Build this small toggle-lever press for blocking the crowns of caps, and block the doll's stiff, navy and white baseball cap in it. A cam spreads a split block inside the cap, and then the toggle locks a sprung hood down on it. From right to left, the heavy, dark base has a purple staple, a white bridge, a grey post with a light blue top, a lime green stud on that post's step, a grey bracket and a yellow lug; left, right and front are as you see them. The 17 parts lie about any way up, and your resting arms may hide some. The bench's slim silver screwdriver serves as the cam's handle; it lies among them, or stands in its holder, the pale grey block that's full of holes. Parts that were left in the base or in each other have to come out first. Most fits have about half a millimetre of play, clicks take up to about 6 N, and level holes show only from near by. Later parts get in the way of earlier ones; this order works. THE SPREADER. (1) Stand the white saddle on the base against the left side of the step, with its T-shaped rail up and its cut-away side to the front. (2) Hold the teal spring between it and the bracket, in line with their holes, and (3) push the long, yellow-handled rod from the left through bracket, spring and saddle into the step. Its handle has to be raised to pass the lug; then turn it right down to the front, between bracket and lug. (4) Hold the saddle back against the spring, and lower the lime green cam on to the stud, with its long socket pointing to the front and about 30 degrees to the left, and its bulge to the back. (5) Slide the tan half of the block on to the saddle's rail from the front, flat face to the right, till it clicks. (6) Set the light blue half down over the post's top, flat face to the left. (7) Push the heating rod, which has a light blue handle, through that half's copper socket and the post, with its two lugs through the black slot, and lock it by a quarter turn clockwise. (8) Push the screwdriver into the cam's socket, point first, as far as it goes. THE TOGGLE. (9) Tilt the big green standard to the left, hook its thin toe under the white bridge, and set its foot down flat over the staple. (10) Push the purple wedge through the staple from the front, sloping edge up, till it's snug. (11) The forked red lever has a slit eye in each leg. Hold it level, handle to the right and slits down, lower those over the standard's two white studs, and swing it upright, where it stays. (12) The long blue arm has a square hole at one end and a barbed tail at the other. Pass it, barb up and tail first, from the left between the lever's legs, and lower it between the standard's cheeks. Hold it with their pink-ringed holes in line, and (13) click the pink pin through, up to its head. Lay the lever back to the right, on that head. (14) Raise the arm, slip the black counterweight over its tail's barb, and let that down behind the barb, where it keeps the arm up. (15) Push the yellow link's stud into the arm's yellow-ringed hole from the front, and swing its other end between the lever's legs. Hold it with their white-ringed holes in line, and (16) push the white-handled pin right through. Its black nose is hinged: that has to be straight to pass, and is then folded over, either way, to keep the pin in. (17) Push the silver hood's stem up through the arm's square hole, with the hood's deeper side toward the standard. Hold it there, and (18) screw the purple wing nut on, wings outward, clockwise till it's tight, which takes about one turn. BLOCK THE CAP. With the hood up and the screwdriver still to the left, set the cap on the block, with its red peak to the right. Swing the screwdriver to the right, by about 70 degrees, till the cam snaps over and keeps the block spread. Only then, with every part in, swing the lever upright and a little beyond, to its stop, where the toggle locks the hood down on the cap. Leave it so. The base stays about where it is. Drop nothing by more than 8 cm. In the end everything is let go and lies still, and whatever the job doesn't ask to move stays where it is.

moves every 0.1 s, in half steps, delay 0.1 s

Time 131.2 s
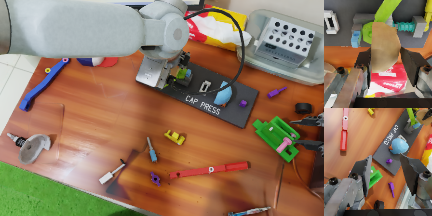C572 R567652288446579530482455588036e621586177 L511689345513595527410500543036e433566296

hold
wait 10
L501500502500500500520
L500500500500500500520
L500500500500500500518
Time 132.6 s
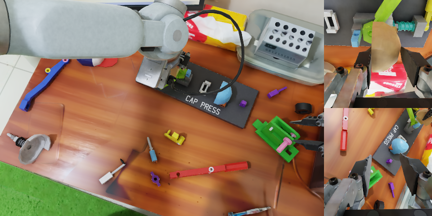C572 R567652288446579530482455587036e621586177 L511689345513595527410501543047e432566296

L497500499500500500508
L496486495
L494472492
L490446487
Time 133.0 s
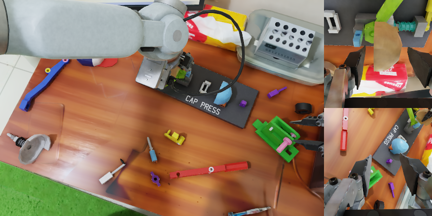C572 R567652288446579530482455587036e621586177 L511687344514595527410501543055e431563295

L489428479
L494450485
L497484493
L496502495
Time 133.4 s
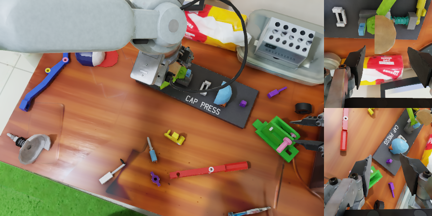C572 R567652288446579530482455587036e621586177 L510677342514595527410501543055e428558293

L496500500
L496500500
hold
hold
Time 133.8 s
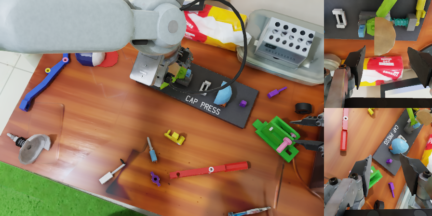C572 R567652288446579530482455587036e621586177 L510678341514595527410501543055e427558293

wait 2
R493516516494508500540 L471492492
R484530530487516501540 L444484484
R479538532486516502540 L436482481
R480542534486518503529 L441484477
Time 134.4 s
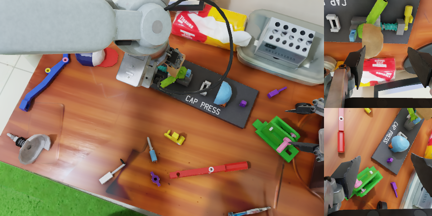C572 R565655292448580529489459591069e621586182 L502676340513595527410500543055e421556291

R481546538484520504517 L438484476
R478546537484518502508 L439484478
R478548541484518502500 L438484476
R475552545484520502500 L436484475
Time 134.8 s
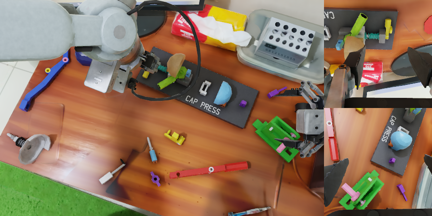C572 R561663300450582528502469595091e620587192 L489672336513595527409500543055e408553287

R477552544486518502500 L436484476
R475552545486518502500e484528561 L438484476
R478552546484520502500e482532561 L436482476
R473550546484520504500 L439482478
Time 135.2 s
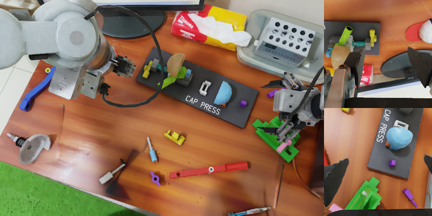C572 R555675310453585525518481597091e616591206 L474669331513595527410500543055e392552278

R478546546486520503500 L437482478
R479546543486518503500 L437484478
R482542540486518503500 L442486479
R489526526492512501500 L464490487
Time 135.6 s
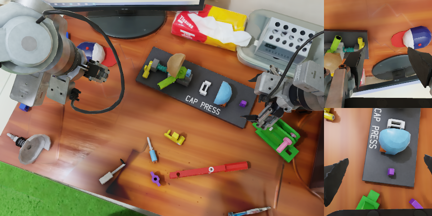C572 R551682317454586523529490595091e612595215 L462666327513595527410500543055e381553271

R493518520494510500500 L472490490
R493516520494510500500 L470490491e479490470
R490518517494508500500 L470492491e482488471
R493516514494506502500 L475492493
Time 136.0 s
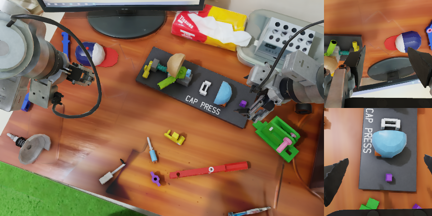C572 R549687321455587522537496593091e609597221 L455664325513595527410500543055e374554264

R494512511496506502500 L481494495
R496510510496506500500 L486496497
R495508509 L486496497e498484486
R495508509496504502500 L488496496e502476484
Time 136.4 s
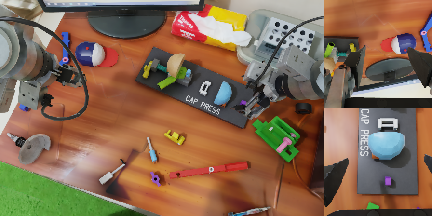C572 R549689323456587521540498592091e608598224 L452663324514595527410501543055e371554261

R494510507 L487494499
R494508507496504502500 L488496498
R495504504 L495498498
Le505486496
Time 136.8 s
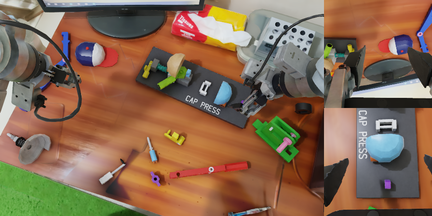C572 R548690325455587521542500591091e607599225 L449662323513595527410501543055e371552259

Le507484497
hold
hold
L502498504
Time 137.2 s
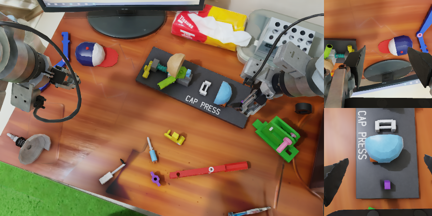C572 R548690325455587520542500591091e606599226 L449662323513595527410501543055e371551258

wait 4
R491518504
R483532507
R483534507
R490528506
R492524506
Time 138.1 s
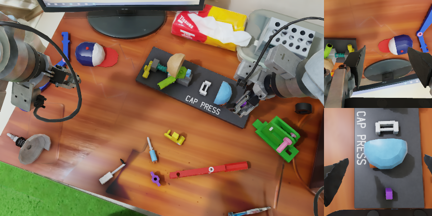C572 R545695326455587520542501591091e604602228 L449662323513595527410501543055e371550258

R491522504
R493518503
R495512504
R497512503
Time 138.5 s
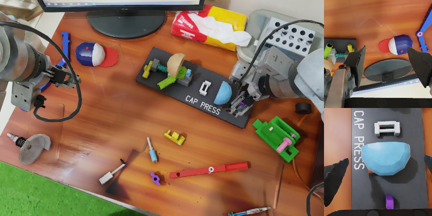C572 R543699327455587520542501591091e603604230 L449662323513595527410501543055e371550258

R495514504
R494516502
R496512502
R500506500
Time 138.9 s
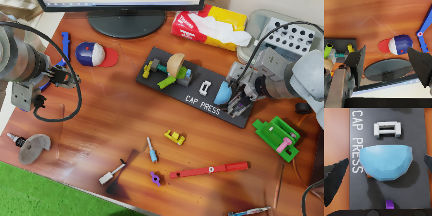C572 R542701327455587520542501591091e602605231 L449662323513595527410501543055e371550258

hold
hold
hold
R501502502502500499460
R500502500502500499460
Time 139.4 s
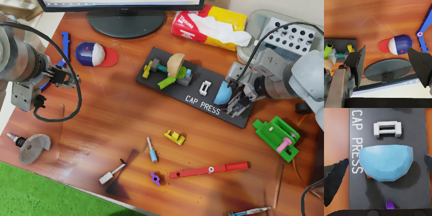C572 R542701328455587521543501590088e602605231 L449662323513595527410501543055e371550258

R501502497500498500460
R502500499500500500460
R503500501500500500460
R501500502500500500460
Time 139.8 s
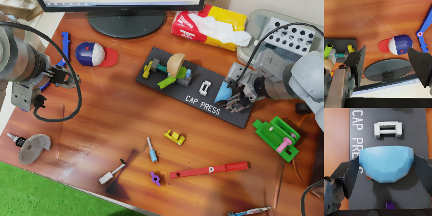C572 R542701327455587521542500591064e602605231 L449662323513595527410501543055e371550258

R503500501500500500460
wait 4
R500470500
R499438503
R471412518
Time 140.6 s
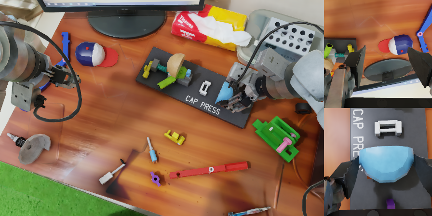C572 R542699327456587520542501591064e602604231 L449662323513595527410501543055e371550258

R442408532
R426430535499498503490
R428452534
R439470531
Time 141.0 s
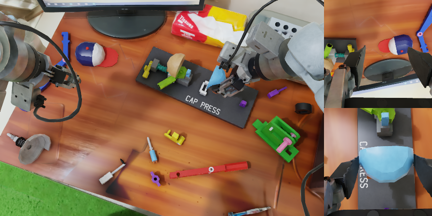C572 R531684333455587519542502591064e599598236 L449662323513595527410501543055e371550258

R457476522
R465486521
R467494520499500503490
R464498517e474486526
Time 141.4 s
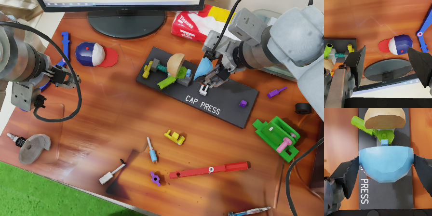C572 R525682337455587519542502591064e594597240 L449662323513595527410501543055e371550258

R471500514e479482522
R483500511
R485496511
R484496509
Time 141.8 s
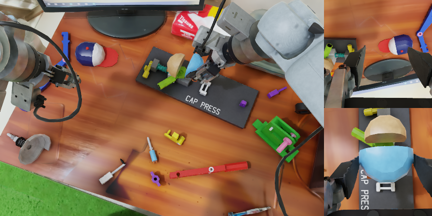C572 R520682339455587519542503591064e590596244 L449662323513595527410501543055e371550258

R482498509
R481498508e486484512
R483498505e486482512
R493498505
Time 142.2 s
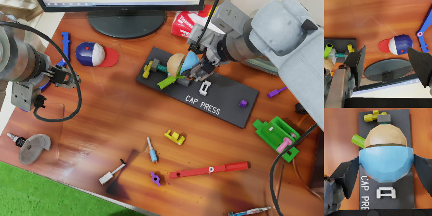C572 R517683341454587518542503591064e588595246 L449662323513595527410501543055e371550258

R497496503
R496496502
R494496502
R494496500
R496496500
R496496500
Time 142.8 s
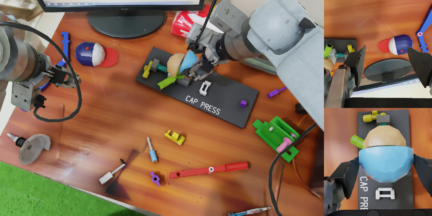C572 R517683341454587519542503591064e587594247 L449662323513595527410501543055e371550258

R498496501
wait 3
R496504502
R494508502
R493510503
R493510503499500498490
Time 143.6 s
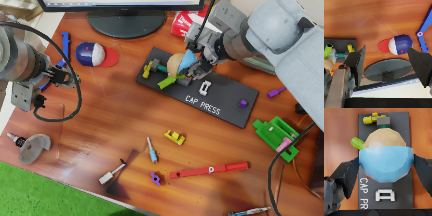C572 R516683341454587519542503591064e587593247 L449662323513595527410501543055e371550258

R494510502e490488508
R498512501e492486506
R504512500
R504512500
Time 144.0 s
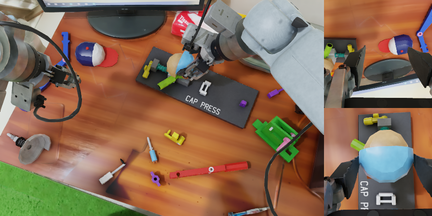C572 R514684342455587519542503591064e585592248 L449662323513595527410501543055e371550258

R500512500
R502514499
R502512499
R502512499e497494503
R502512499e497494503
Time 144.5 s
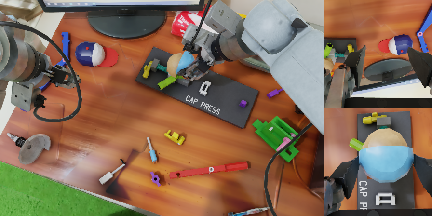C572 R515685342454587519542503591064e585593249 L449662323513595527410501543055e371550258

R502510499
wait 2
R500508500
R500514500501500502490
R500518500
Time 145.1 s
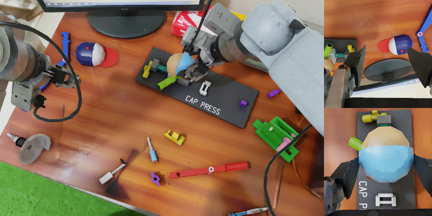C572 R515687342455587519542503591064e585592249 L449662323513595527410501543055e371550258

R500520500
R500514500
R500514500
R500516500501500502490
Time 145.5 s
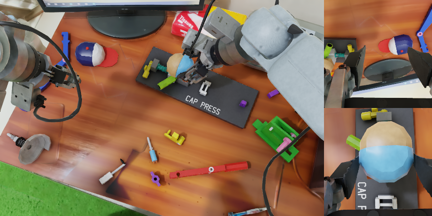C572 R515689342454587519542503591064e584594249 L449662323513595527410501543055e371550258

R501516502
R501514502e497498503
R501512502e497496503
R502512499
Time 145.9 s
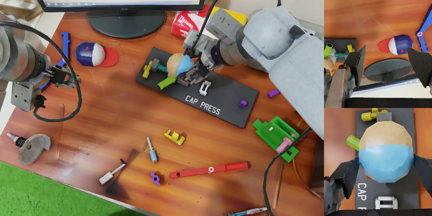C572 R514690342452586519542504591064e584594249 L449662323513595527410501543055e371550258

R502512499
R503512501
R503512501
R502512499
R502512499
R503512501
R503512501
R502512499
R502512499
R503512501
R501510502500500504490
R501510502498500512490
R500510500505500507490
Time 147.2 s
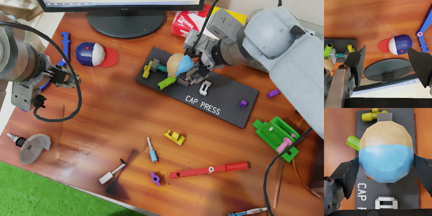C572 R514690342449584518541506591064e585594249 L449662323513595527410501543055e371550258

R502510499512502497490
R500510500508500488490
R500510500501500482490
R500510500492500486490
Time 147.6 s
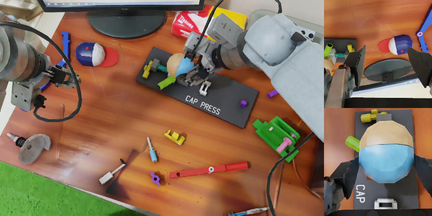C572 R514690342454586522542500591064e585594248 L449662323513595527410501543055e371550258

R500510500486500493490
R501508502487500505490
R501506502493500514490
R503504501503502514490
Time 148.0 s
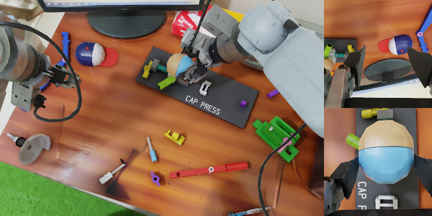C572 R514691342452586515541507591065e582594250 L449662323513595527410501543055e371550258

R503504501511502511490
R502504499511502500490
R502502499510502492490
R500504500503500490490
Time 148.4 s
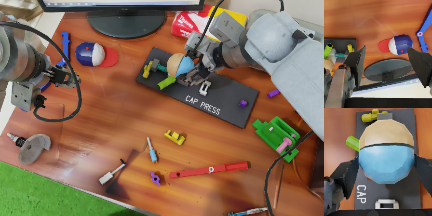C572 R514691342451585521542502591065e585595249 L449662323513595527410501543055e371550258

R500504500497500493490
R503502501496500495490
R503502501496500502490
hold
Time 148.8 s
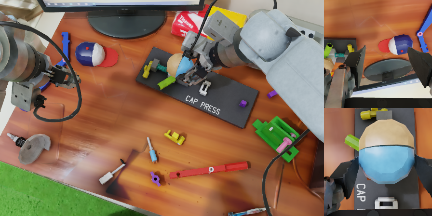C572 R514691342453586519542503591064e584594249 L449662323513595527410501543055e371550258

R503504501
R502504499
hold
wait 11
R500502500500500500520
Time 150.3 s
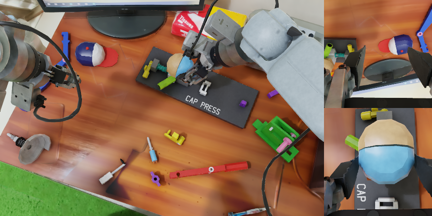C572 R514691342452586519542504591064e584595249 L449662323513595527410501543055e371550258

R498500501500500500520
R498500501500500500518
R497496499500498500508
R507482495
